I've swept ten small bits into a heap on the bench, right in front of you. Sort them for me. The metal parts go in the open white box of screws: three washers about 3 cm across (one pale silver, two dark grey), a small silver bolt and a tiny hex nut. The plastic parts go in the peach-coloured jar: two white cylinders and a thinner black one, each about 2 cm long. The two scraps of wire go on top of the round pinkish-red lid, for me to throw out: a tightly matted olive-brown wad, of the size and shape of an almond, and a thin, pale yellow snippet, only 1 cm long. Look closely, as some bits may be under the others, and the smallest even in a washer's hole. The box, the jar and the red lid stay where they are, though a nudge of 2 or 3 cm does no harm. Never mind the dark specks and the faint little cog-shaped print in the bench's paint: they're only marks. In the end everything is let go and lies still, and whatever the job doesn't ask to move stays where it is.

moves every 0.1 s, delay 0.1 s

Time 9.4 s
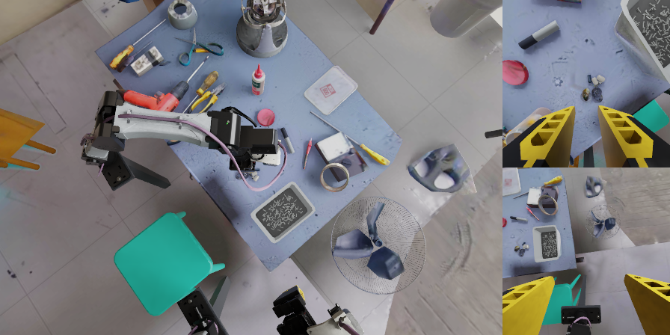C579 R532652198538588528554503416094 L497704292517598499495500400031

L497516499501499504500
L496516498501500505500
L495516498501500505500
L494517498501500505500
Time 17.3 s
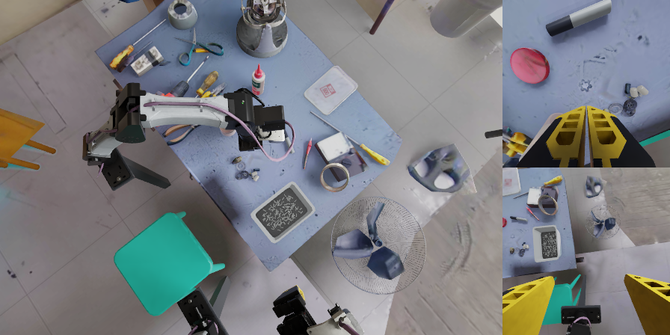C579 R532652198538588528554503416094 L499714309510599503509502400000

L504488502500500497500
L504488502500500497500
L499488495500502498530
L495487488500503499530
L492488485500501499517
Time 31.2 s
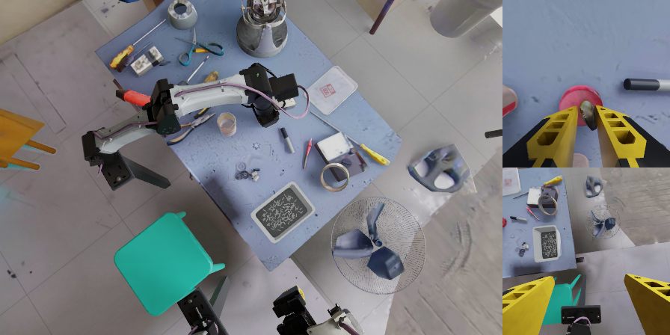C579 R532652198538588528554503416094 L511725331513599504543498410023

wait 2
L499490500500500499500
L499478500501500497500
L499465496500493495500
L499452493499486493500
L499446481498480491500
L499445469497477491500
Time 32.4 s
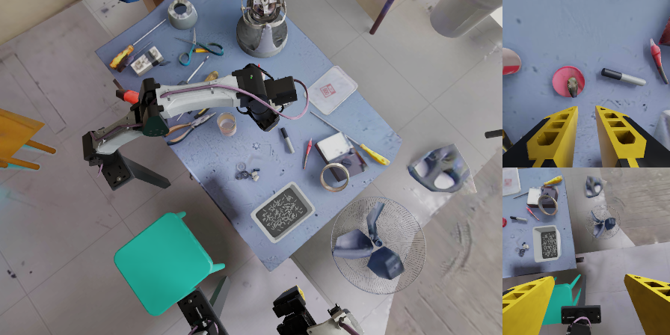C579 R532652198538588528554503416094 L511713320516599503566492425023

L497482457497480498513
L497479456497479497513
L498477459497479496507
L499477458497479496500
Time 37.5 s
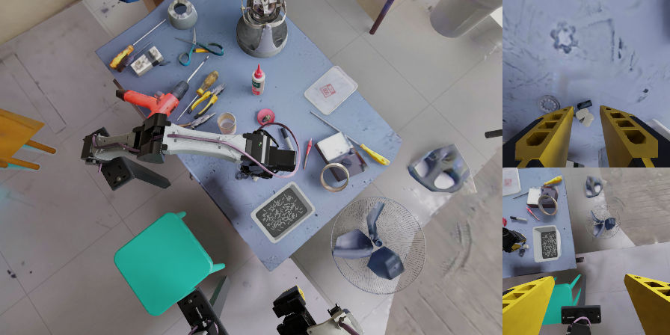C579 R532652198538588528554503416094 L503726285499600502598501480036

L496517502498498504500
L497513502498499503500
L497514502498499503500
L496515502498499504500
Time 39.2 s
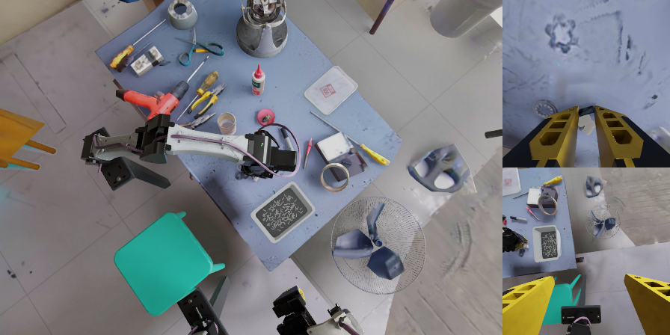C579 R532652198538588528554503416094 L504728285498600500598502481020

L504463501499499492500
L506453501498500490500
L508443501498500487500
L509447501498500488500
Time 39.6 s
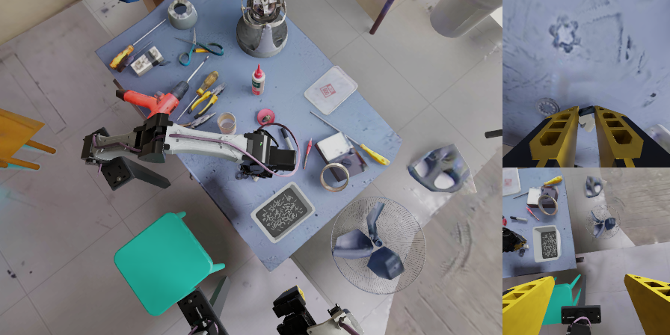C579 R532652198538588528554503416094 L504724285500600500598500482020

L507457501499500490500
L505470501499500493500
L504475501499500494500
L504475501499500494500
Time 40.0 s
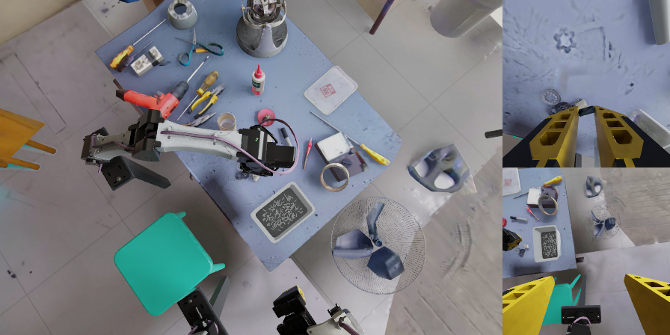C579 R532652198538588528554503416094 L505720285504600499598496482020

L504475501499500494500
L504475501499500494500
L504475501499500494500
L504477501499500495500
L503482500499500496500
L501491500
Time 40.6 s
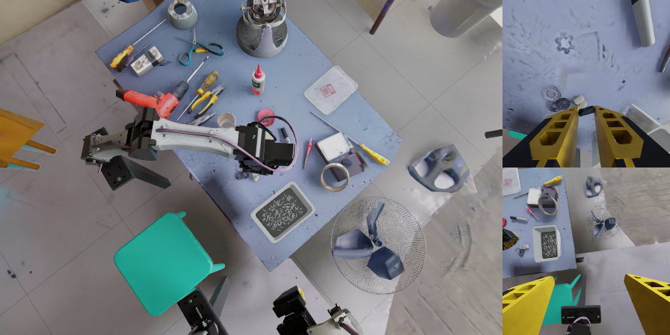C579 R532652198538588528554503416094 L506714285508600499598492482020

L501496499
L501497499
L501497499
L501497499
L501497499
L501497499
L501497499
L501497499
L501497499
L501497499
L501497499
L501497499
L501497499
L501497499
L501489500500503497500
L501480500500507496500
L499474503502515495500
L496473506503521495500
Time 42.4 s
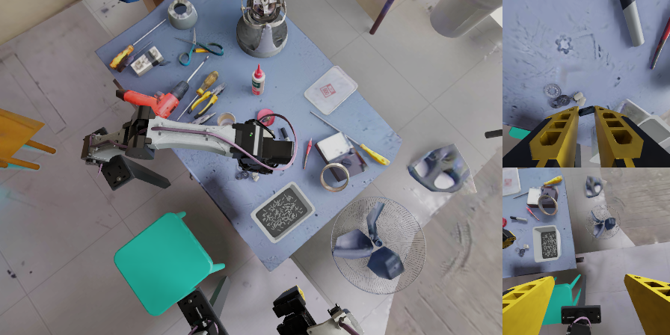C579 R532652198538588528554503416094 L506710285511599498597489477020

L492477512504525496500
L488483516505527498500
L487490520506529500500
L487494521506530501500
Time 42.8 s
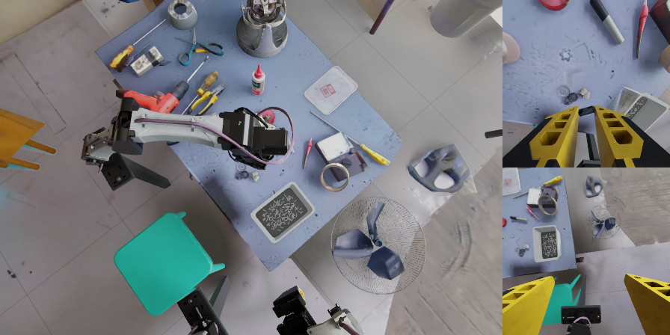C579 R532652198538588528554503416094 L502702290514599499589487455020

L486498522506531502500
L485499523506531502500
L484499523506531502500
L485498523505531501500
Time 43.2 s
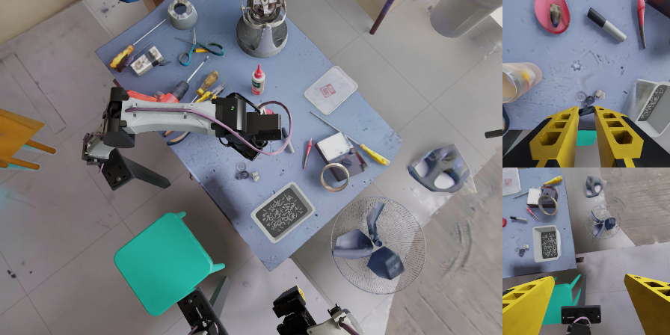C579 R532652198538588528554503416094 L495701299511599500574492433020

L485498523505532501500
L486498523505532501500
L486499523505532501500
L486499523505532501500
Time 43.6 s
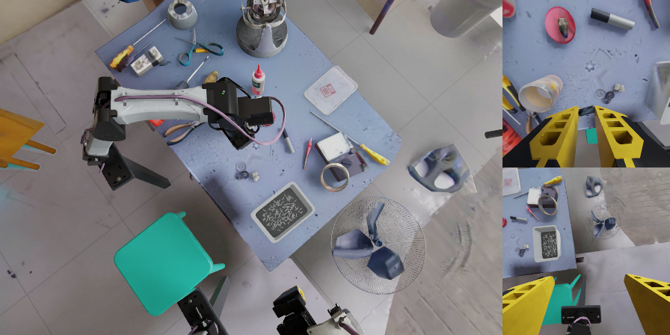C579 R532652198538588528554503416094 L489700307509600502552497415020

L486500523505532501500
L487499524504531500500
L492500516503524500500
L494501515503522499500
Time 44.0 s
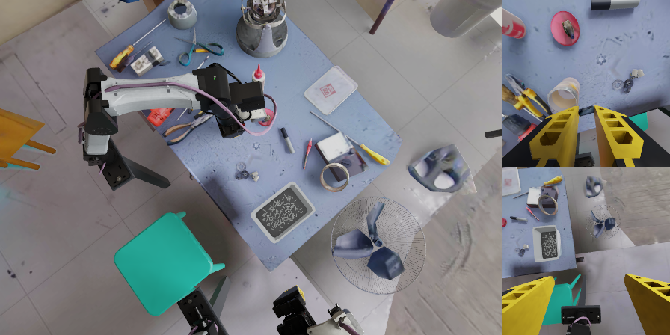C579 R532652198538588528554503416094 L483699316508600503528500404020

L495502512503521500500
L494503513503519500500
L496502512502515499500
L497504510501510500500
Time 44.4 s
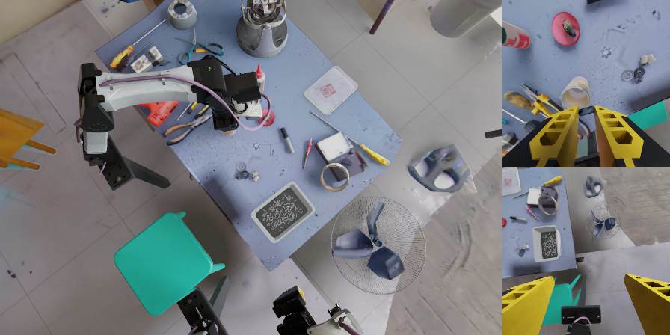C579 R532652198538588528554503416094 L480699321507600503512502401020

L499506507501506500500
L500507506500503500500
L499509506500501501500
L499509507
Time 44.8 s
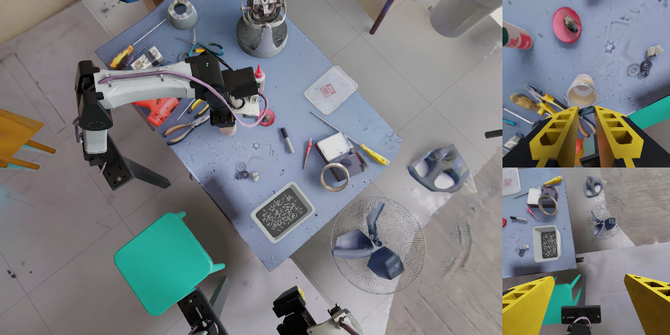C579 R532652198538588528554503416094 L479699323506600503509502400020

L500509506500500501500
L501508504
L503507502
L503507501
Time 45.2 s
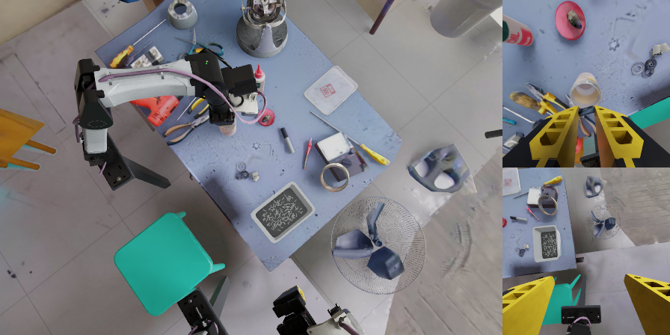C579 R532652198538588528554503416094 L478700324505600503510502400020

L503507501
L503507501
L503507501
L503507501
L503506501
L502506501
L501506501
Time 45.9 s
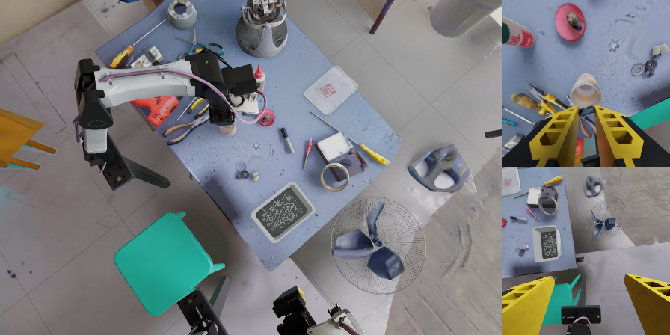C579 R532652198538588528554503416094 L479700324506600503509503400020

L501506500
L500506500
L500505500
L500505500
L500505500
L500505500
L500505500
L500505500
L500505500
L500504500
L501504500
L501504500
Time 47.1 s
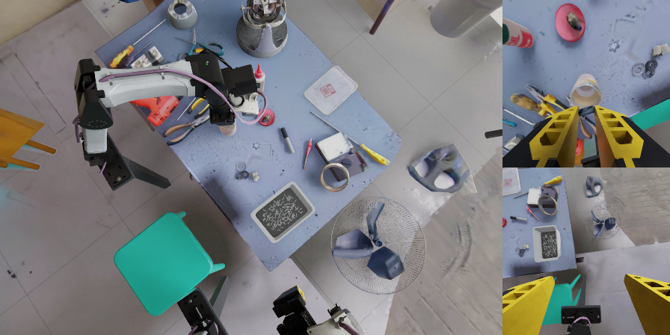C579 R532652198538588528554503416094 L479700324506600503509503400020

L501504500
L501504500
L501504500
L500509501499500503500
L499514501499500504500
L499517501499500505500
L498515501499500505500
L498514501499500504500
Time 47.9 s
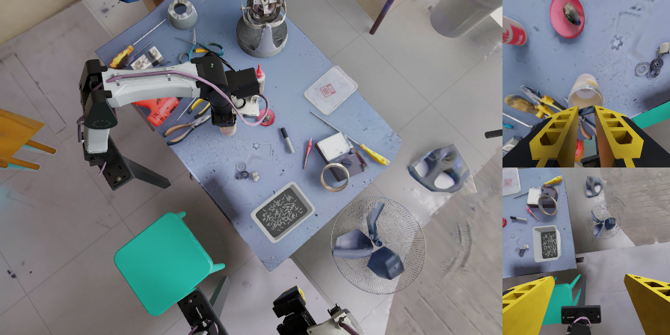C579 R532652198538588528554503416094 L478705324502600502509502400020

L498513501499499504500
L499511501499499503500
L499511501499500503500
L499509501
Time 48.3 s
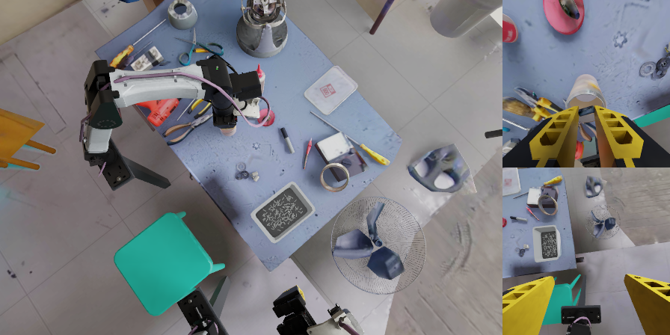C579 R532652198538588528554503416094 L478708324499600501509501400020

L499507501
L499505500500500502514
L498504500500499502505
L498504500
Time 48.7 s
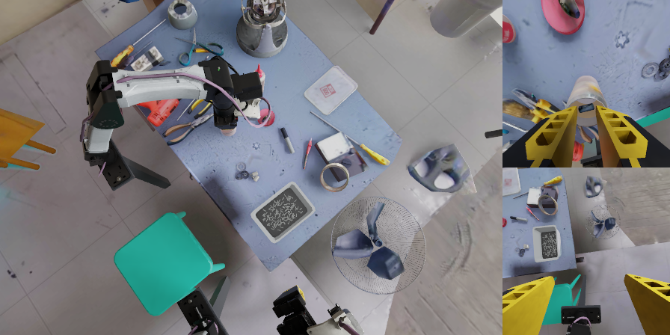C579 R532652198538588528554503416094 L479709324499600501508501400029

L498503500
L498503500
L498503500
L498503500
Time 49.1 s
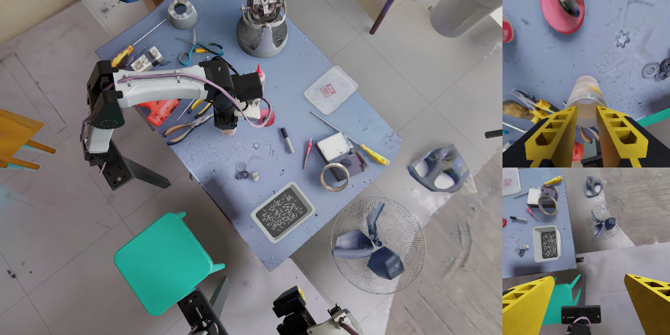C579 R532652198538588528554503416094 L479709324499600501508501400025

L499489499500500498500
L499476499501500494500
L506465490502506489500
L512454481503513485500
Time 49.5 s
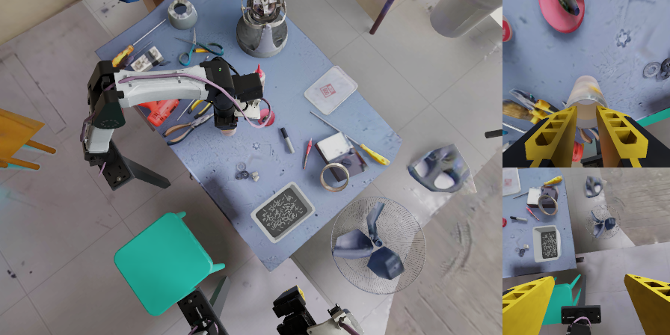C579 R532652198538588528554503416094 L478708324499600501508501400025

L521458470503519484500
L528469461502523486500
L527480466501520489500
L529486467501519489500
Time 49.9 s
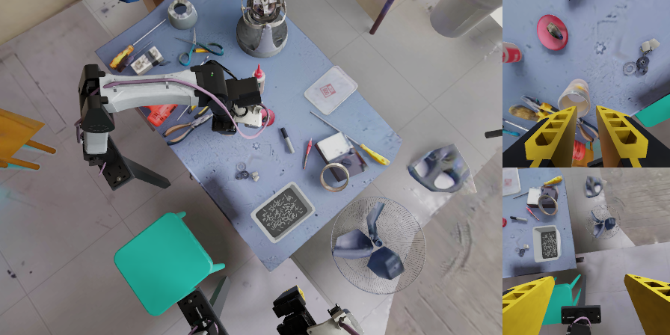C579 R532652198538588528554503416094 L484701316509600503491504401025

L530492467500520490500
L529495469500518492500
L532497464500520492500
L532496461499521491500
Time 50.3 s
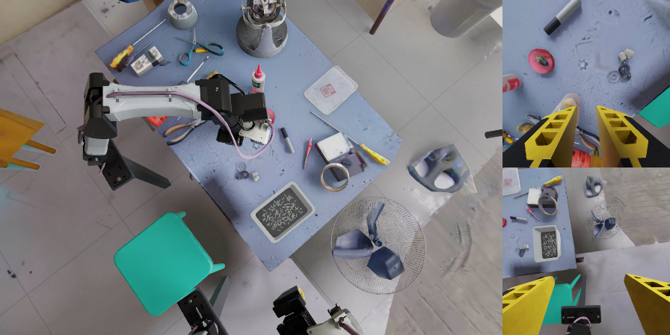C579 R532652198538588528554503416094 L491701308514599502475506403025

L529495465499519491500
L531494463499519490500
L533494461499520489500
L531494463499519490500
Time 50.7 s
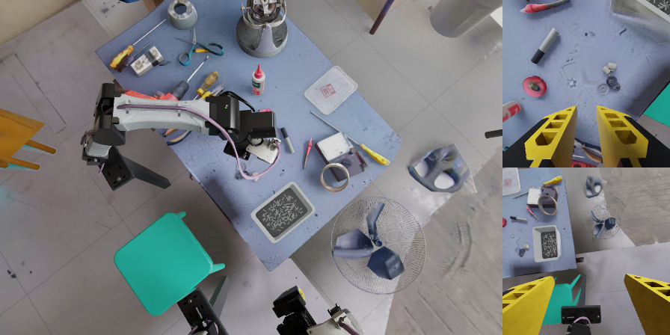C579 R532652198538588528554503416094 L499702299520598499458508410025

L530500460499519491500
L529505460499520492500
L526507463499518493500
L517513471499515496500
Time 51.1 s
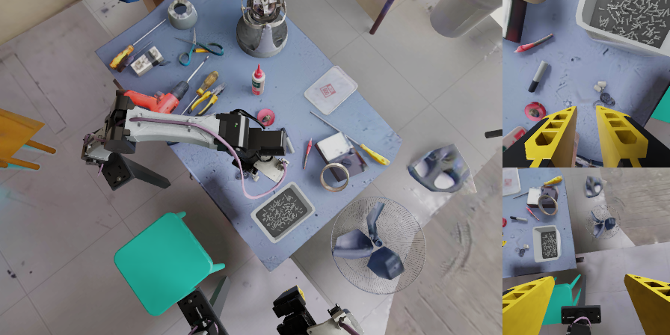C579 R532652198538588528554503416094 L506706289523597496443510418025

L510514480499511498500
L507513486498509499500
L505513488498507499500
L504509488498506499500
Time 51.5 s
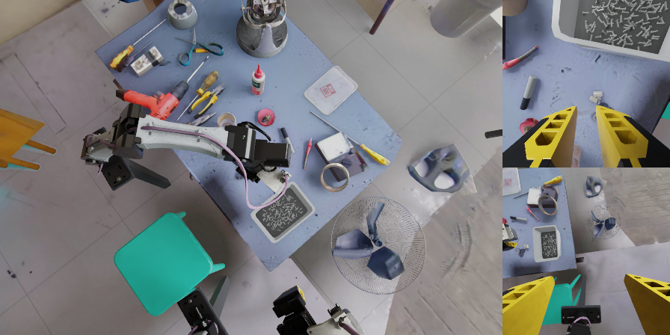C579 R532652198538588528554503416094 L507712286521598495437510423025

L502508489498505500500
L502507489498504500500
L501508490498504501500
L500508490498503501500
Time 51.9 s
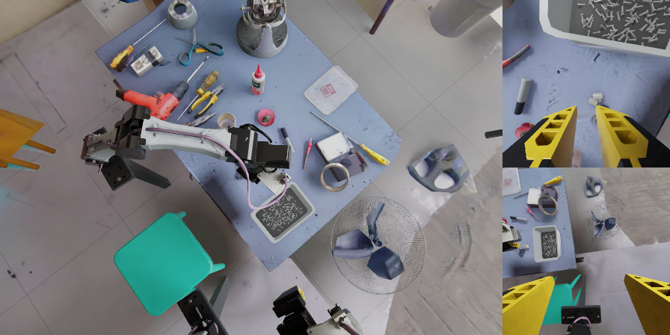C579 R532652198538588528554503416094 L507714286519598495436509424025

L500508490498503501500
L499508490498503501500
L499506490498503501500
L499505490498503500500
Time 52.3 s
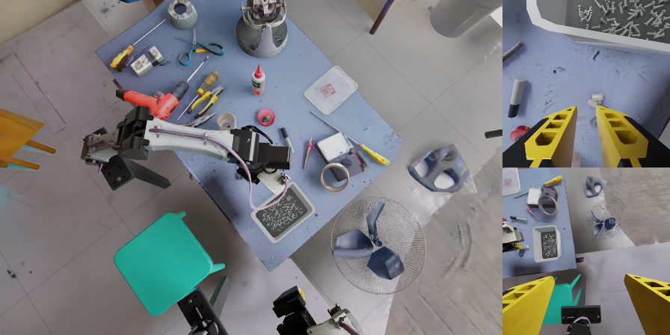C579 R532652198538588528554503416094 L506717286517598496436508424025

L500503490498503500500
L501501490498503499500
L502499490498503499500
L502499490498503499500
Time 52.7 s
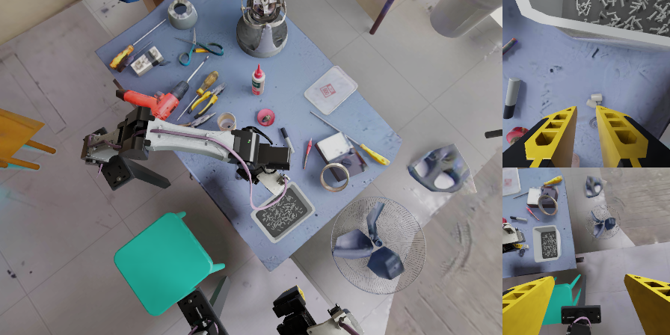C579 R532652198538588528554503416094 L506718286516599496435507424025

L502499490498503499500
L502499490498503499500
L502499490498503499500
L502498491498503498500
L503498494498502498500
L503497497
L502497500
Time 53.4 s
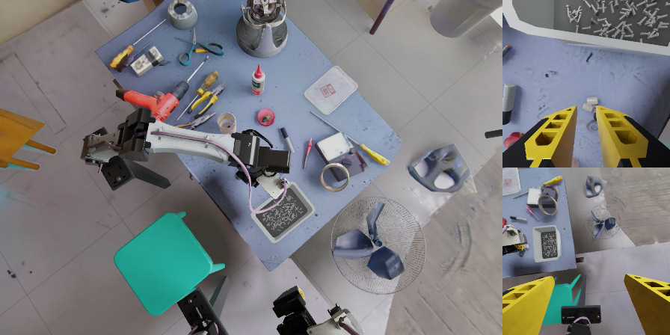C579 R532652198538588528554503416094 L506718283516598494434506426025

L502498500
L502498500
L502498500
L502498500
L502498500
L501498501
L501498501
L501498501
L501498501
L501498501
L501498501
L501498501
L501498501
L499504500500500501507
L497510499500500503507
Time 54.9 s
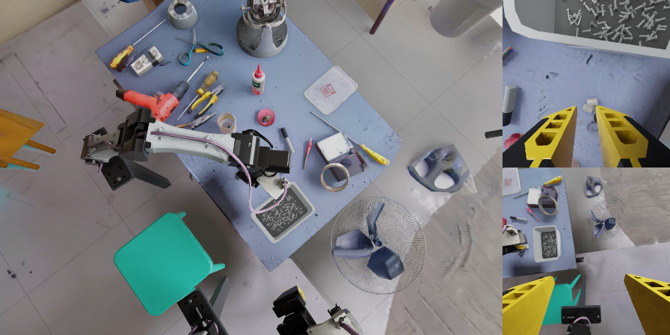C579 R532652198538588528554503416094 L506718283517598493433506426028

L495516499501500504500
L494521498501500505500
L494522498501500506500
L493522499501500506500
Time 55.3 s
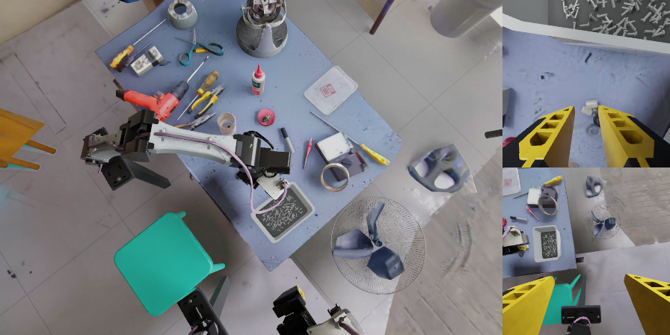C579 R532652198538588528554503416094 L506722283514599493433504426032

L494520499501500505500
L494517499501500504500
L495515499501500504500
L494516499501500504500
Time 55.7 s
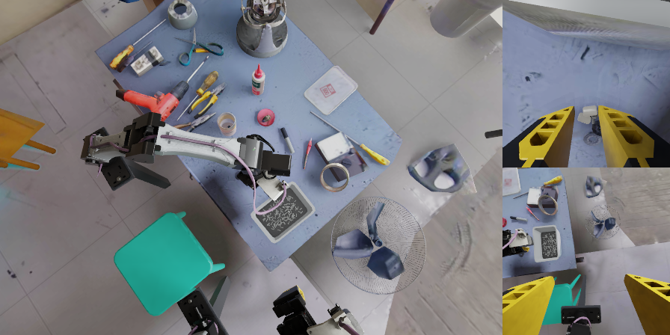C579 R532652198538588528554503416094 L505726283510599494433502426032

L494516500501500505500
L495514500501500504500
L494514499501500504500
L494515500501500504500
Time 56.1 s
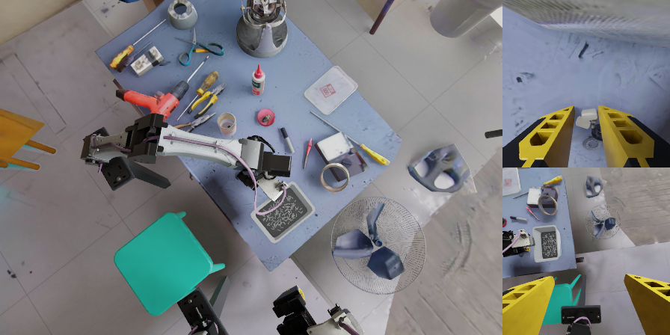C579 R532652198538588528554503416094 L504728283509599494433502426032

L494515500501500504495
L494515500501500504495
L494515500501500504492
L494515500501500505492
L494515500501499505492
